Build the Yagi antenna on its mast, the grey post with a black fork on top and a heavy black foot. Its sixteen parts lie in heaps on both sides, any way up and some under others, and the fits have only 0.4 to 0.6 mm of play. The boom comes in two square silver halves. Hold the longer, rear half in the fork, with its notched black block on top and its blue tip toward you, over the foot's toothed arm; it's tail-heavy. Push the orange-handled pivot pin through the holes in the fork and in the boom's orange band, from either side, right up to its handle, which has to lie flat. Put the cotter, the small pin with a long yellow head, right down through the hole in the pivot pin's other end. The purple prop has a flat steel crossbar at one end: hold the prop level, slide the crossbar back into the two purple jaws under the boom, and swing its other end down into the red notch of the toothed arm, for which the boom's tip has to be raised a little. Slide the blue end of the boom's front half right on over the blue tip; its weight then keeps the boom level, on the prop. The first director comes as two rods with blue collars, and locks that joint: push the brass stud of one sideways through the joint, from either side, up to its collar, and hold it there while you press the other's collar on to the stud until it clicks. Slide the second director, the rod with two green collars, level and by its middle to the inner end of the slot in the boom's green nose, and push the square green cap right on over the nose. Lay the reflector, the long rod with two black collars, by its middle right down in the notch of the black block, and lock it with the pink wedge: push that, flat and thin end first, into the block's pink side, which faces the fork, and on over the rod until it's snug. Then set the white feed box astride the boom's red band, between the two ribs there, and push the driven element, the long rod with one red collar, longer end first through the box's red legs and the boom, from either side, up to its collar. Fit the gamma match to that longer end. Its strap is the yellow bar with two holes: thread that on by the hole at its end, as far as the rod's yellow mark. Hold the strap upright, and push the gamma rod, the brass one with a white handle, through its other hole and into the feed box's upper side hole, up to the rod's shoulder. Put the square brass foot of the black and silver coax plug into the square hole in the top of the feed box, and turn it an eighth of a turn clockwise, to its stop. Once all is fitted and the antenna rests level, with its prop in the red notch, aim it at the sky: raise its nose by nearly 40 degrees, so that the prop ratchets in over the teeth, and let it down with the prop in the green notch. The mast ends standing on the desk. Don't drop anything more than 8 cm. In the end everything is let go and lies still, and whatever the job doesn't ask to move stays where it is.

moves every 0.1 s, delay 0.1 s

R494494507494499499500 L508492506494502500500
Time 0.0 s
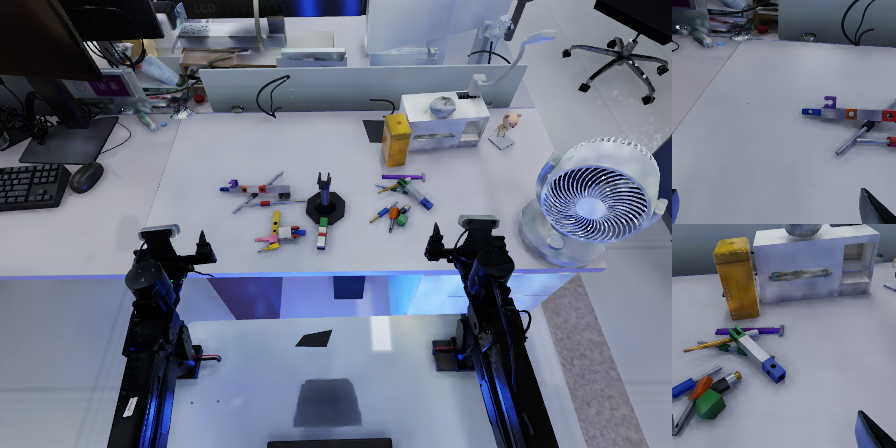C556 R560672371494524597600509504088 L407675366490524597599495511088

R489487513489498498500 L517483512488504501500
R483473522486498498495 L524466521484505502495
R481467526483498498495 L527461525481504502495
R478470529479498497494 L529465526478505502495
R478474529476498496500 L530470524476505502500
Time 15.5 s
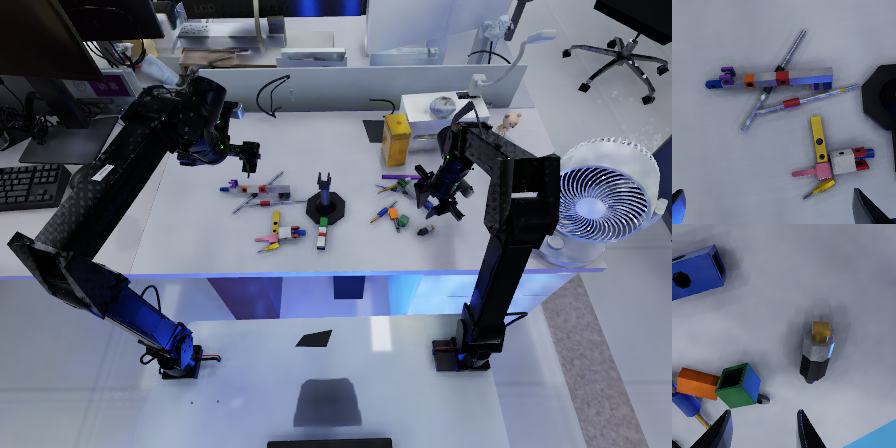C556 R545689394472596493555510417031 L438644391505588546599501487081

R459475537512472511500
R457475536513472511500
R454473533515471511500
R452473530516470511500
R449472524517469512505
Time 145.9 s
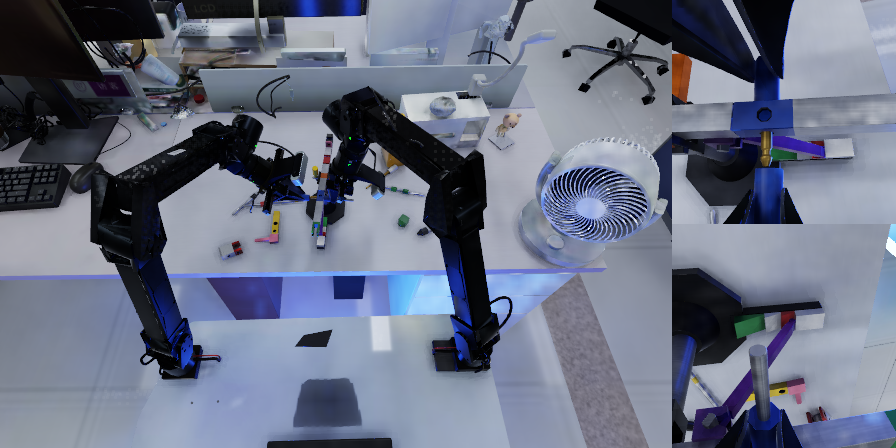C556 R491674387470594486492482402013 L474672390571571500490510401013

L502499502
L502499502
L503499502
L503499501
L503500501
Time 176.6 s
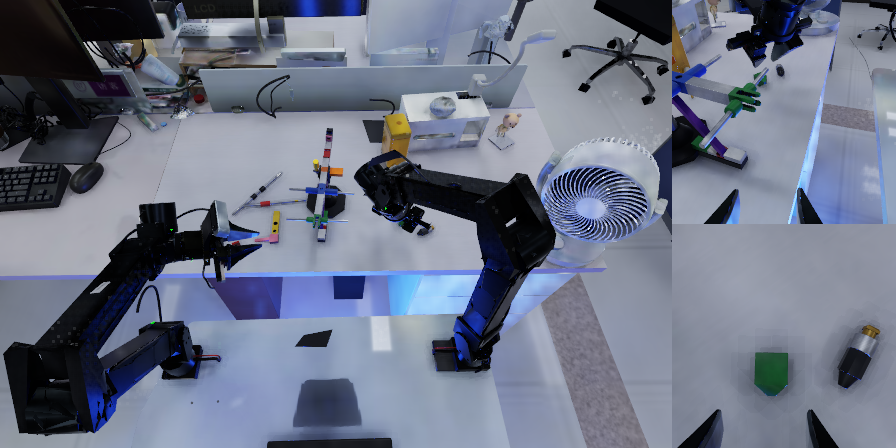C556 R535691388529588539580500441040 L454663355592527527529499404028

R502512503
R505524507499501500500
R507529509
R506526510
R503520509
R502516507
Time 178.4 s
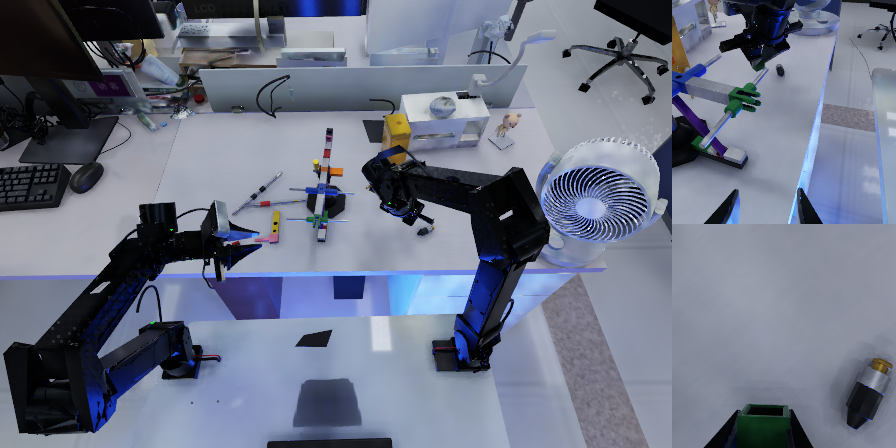C556 R539692394529588538580500440021 L454663355592527527529499404028

R501498498
hold
hold
hold
hold
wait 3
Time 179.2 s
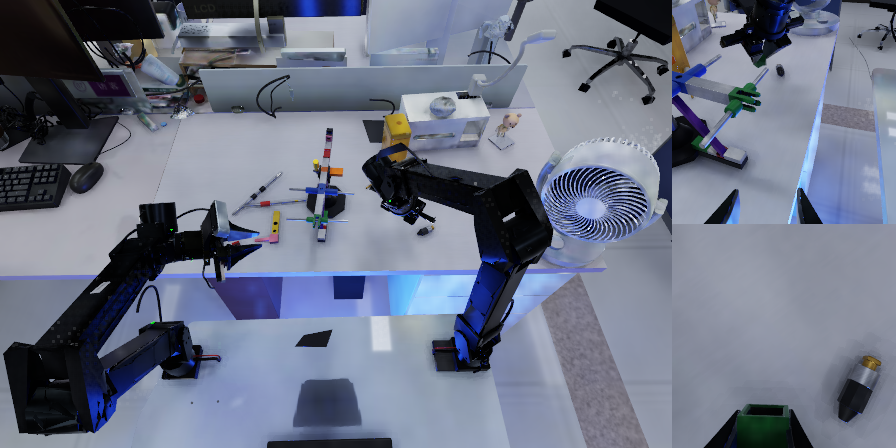C556 R539692393529588538580499440021 L454663355592527527529499404028

hold
R497488492500498500490 L486500506498491503500
R493476484500496500490 L471499511495482506500
R491464474500493500490 L459499516492474509500
R491459468500492500490 L454501517490471510500
R481463467499490499490 L451502517489469511500
R470469470499489499490 L450502516489469510500
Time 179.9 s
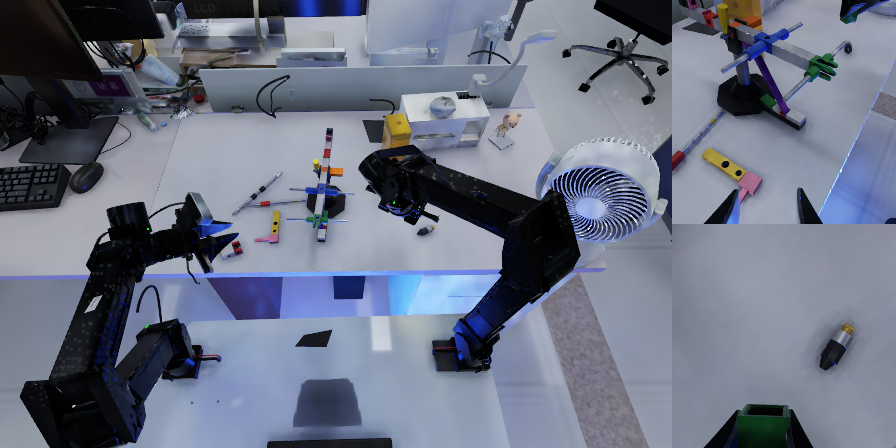C556 R533675382522588542587501451021 L435662362571542556563497422028

R460479473499488498490 L451501514489469510500
R456483476500488498490 L452500514489470509500
R454486475501488498490 L459500512491474507500
R456488473501489499490 L466500510493479506500
R455492474501489499490 L480501505496487504500
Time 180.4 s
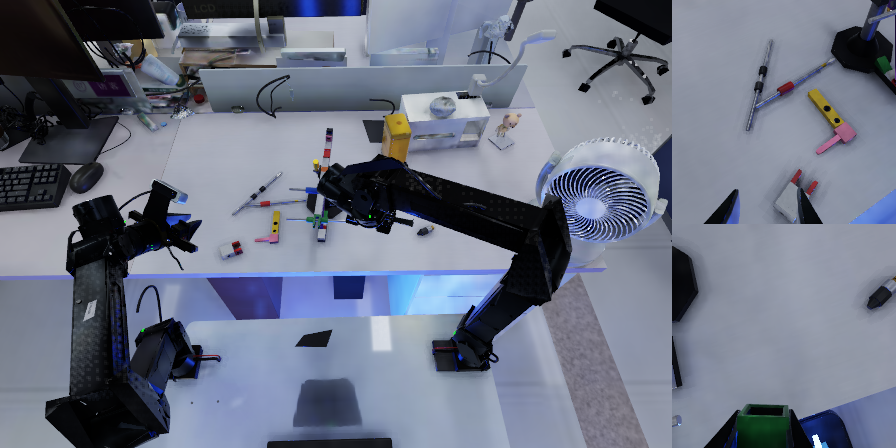C556 R510666368512588546596501472021 L415662368536559572589499455028

R454496477502489499490 L491500502498494502500
R453509488502490498490 L497500501
R452520498502492499490
R459525505502494499490
R464522506502495500490
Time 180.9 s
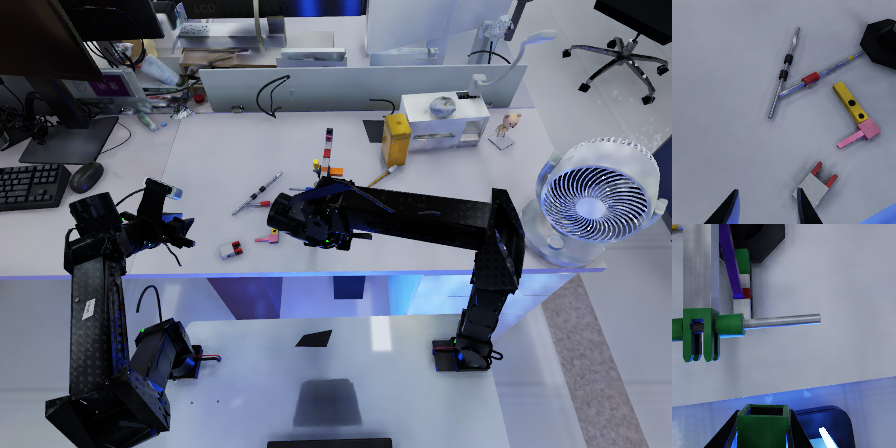C556 R488671361505588547599500488021 L413662368532561572592500460028

R479512513502497500490
R491506518
R499501514
R500501507
R499502502
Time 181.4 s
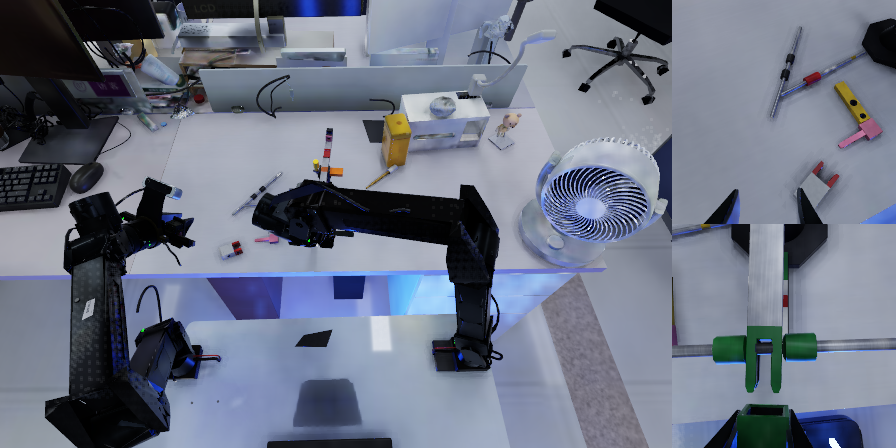C556 R483674366504587548600501491021 L413662368532561573592500460028

R499502502
R499502502
R500502502
hold
hold
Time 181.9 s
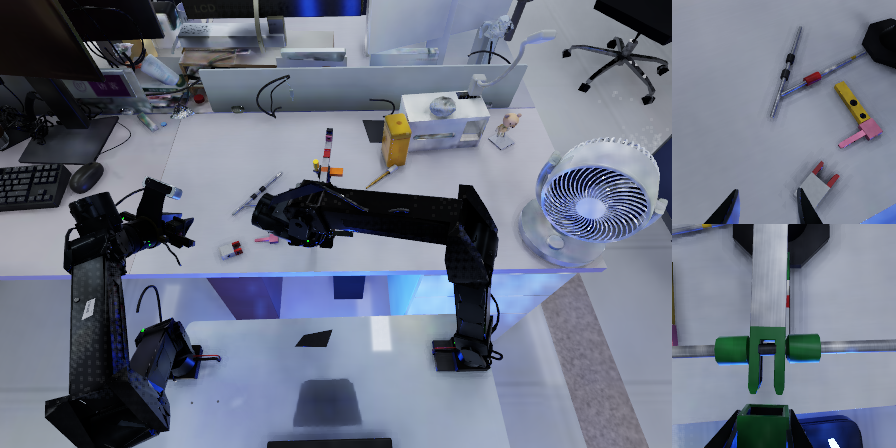C556 R482674366503587549600501491021 L413662368532561573592500460028

hold
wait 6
R500500502
R501499504
R500499504
R499499503
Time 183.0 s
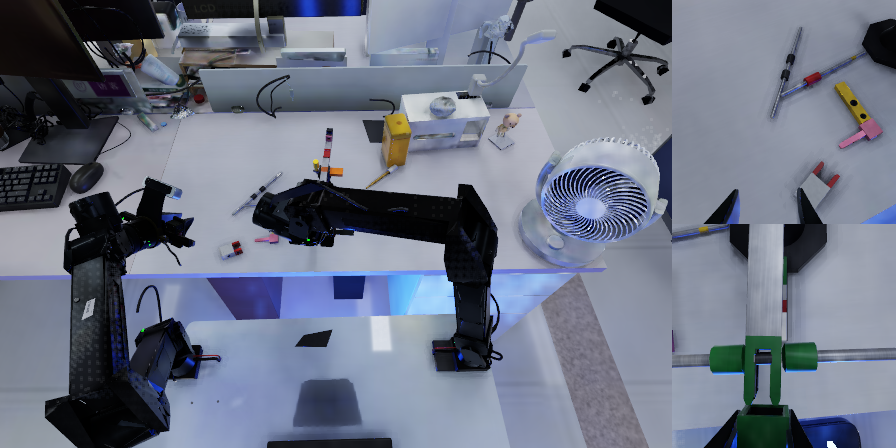C556 R483674367505587549600500491021 L413662368532561573592500460028

R499499502
R499498501
R499498501
R499498501
R499498502
R499499502
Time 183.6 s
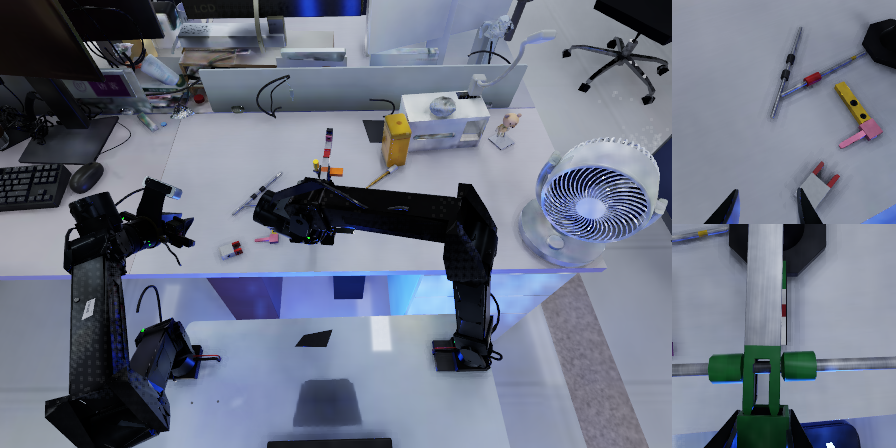C556 R483674368504587549600500491021 L413662368532561573592500460028

hold
R499500502
R499500502
R499500502
hold
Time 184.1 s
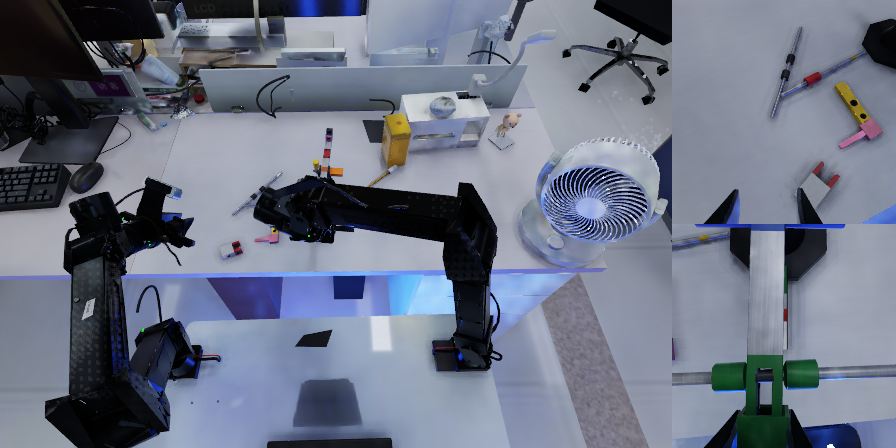C556 R483674369504587549600500491021 L413662368532561573592500460028

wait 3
R500500501
R500500502
R500500503
R500500503500499501490
R500500504
R500500503
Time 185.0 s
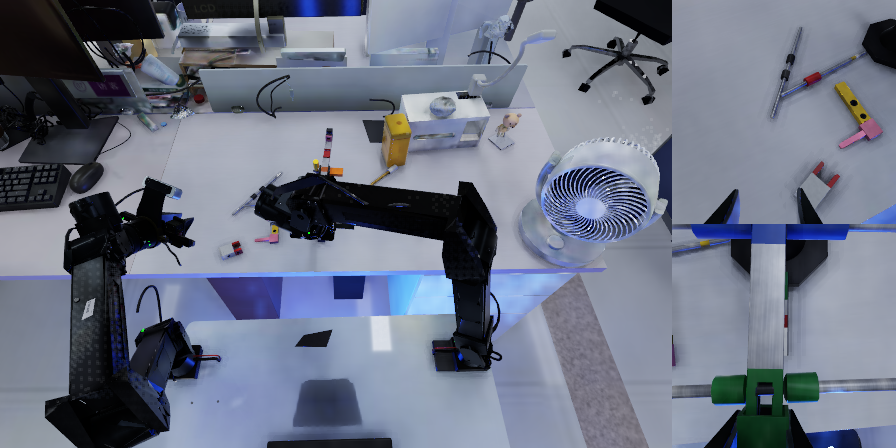C556 R483674371504587550600501491021 L413662368532561573592500460028

hold
hold
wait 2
R500500500501500501514
R500500500501500500511
R501500501500501500509
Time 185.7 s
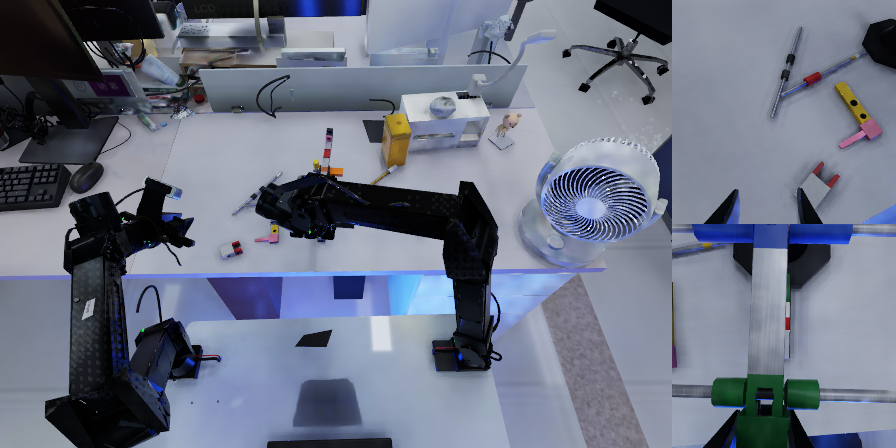C556 R483674371503587550600501492026 L413662368532561573592500460028

R501499500
hold
hold
L505507510498502501500
L510514521496504503500
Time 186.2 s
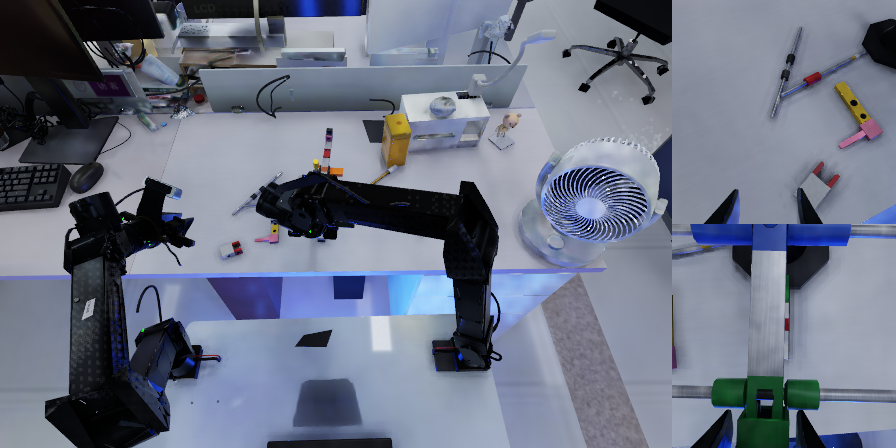C556 R483674371503587549600501492031 L414662369532561572591500459028

R500495497 L512518529494504504500
R500489493 L511519531494503505500
R499487491 L510516530495503504500
R500484486 L510517529495503504495
R501482482 L511517530495504505495
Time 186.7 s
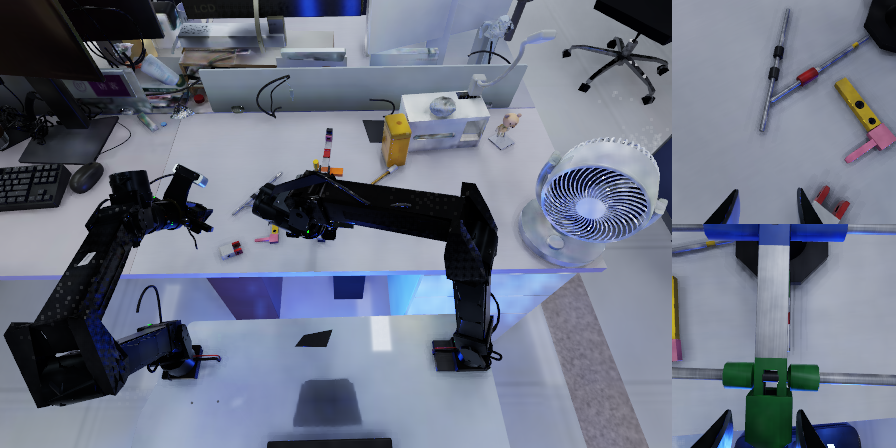C556 R483670368504587549600501492031 L420672383534571561588500452026

R502481480 L512517528495504505500
R503487482 L512517528495504505500
R503491483 L512518528494504505500
R503494485 L512518527494504504500
R502496491 L511518525495504504500
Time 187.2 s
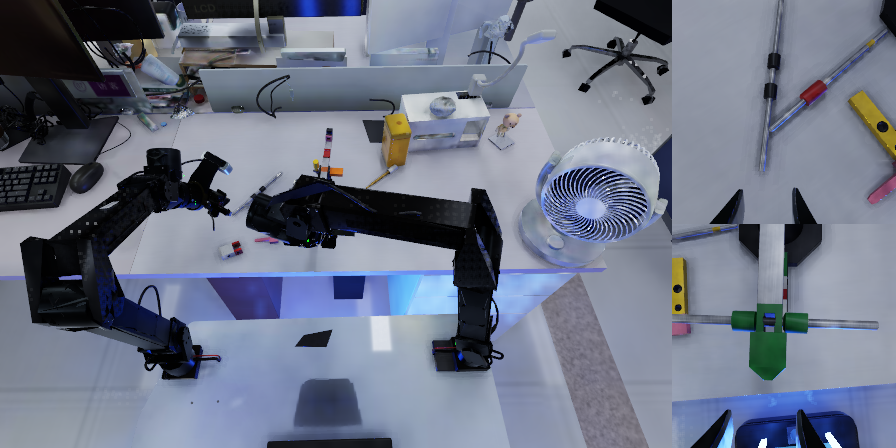C556 R483665359503587549600501492031 L426681396533579551584500445024

R502497497 L510516522495504504500
R502498500 L508514518496504504500
R502499500 L507511513496503503500
R501498500 L504509506497502502500
R501498500 L503507505497502502500
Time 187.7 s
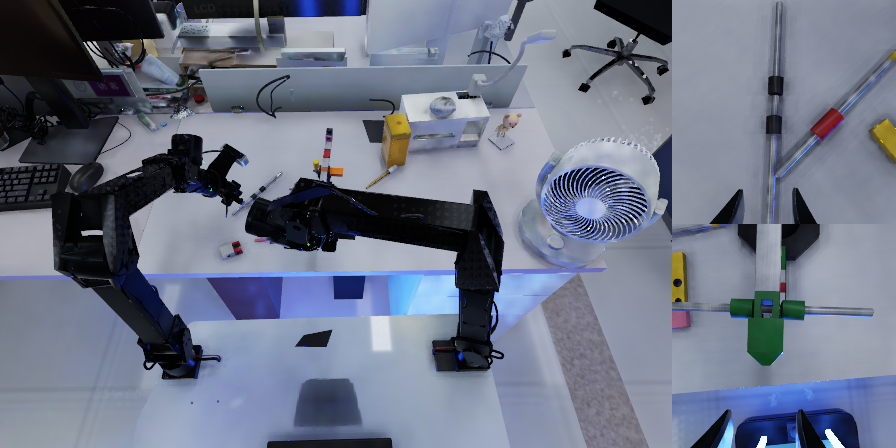C556 R483665359504587549600501491031 L429687405532583545581500441024

L503506505497502502500
L503506504497502502500
L503507502497502502500
L502506502498502502500
L502506503498502502500
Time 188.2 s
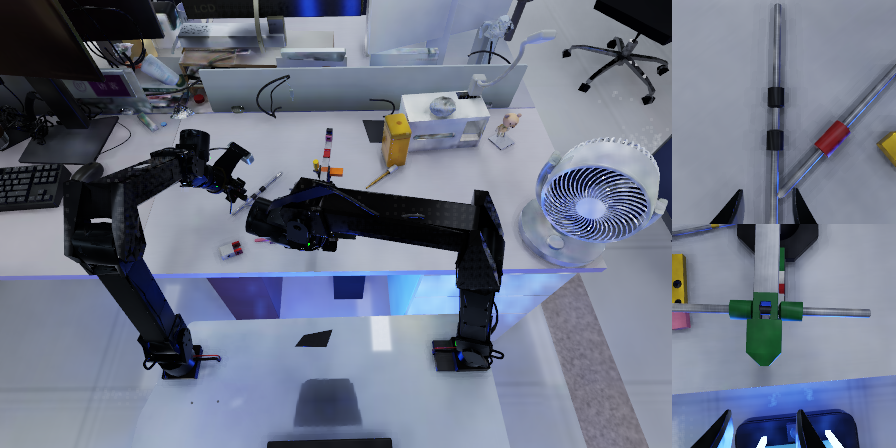C556 R483664359504587550600501491031 L431689409532585542580500439024

L502505503498502502500
L501504501
L500503498
L499502497
L499501497
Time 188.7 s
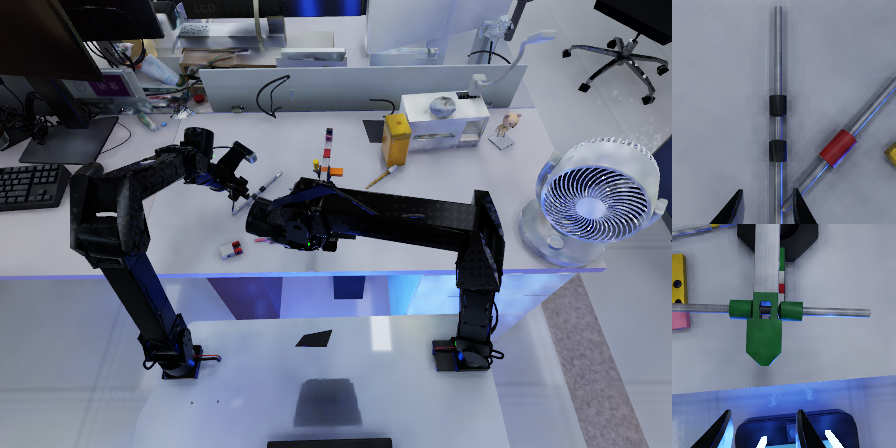C556 R483664359504587550600501491031 L431690410531586541579500439024

L499501497
L500501497
L500501498
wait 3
L502512503
L505524506501500498500
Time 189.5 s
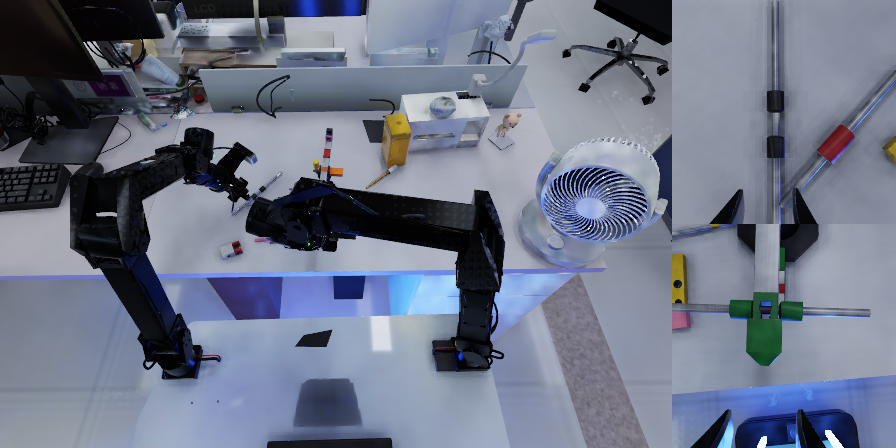C556 R483664359504587550600501491031 L431691410531586540579500438024

L507530509
L509526511
L509518511
L508514509
L505507506501499499476
